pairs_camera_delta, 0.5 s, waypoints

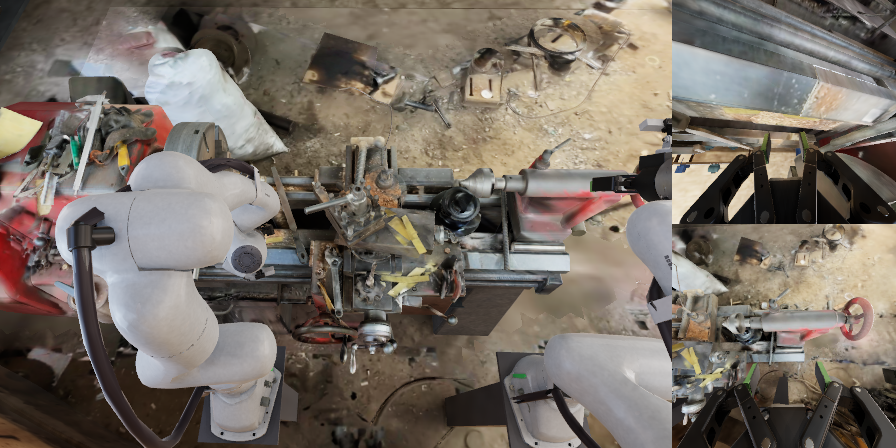R 586 -81 844, 4 -6 100, 100 0 -4, 88. L -259 21 1217, -18 -16 97, -95 29 -13, 49. Camera 1129, -2 -45 -89

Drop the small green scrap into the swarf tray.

L: position x=+0 y=-3 z=+11 rotation rx=-0.1 ry=+0.5 rz=-0.3 grip=-1
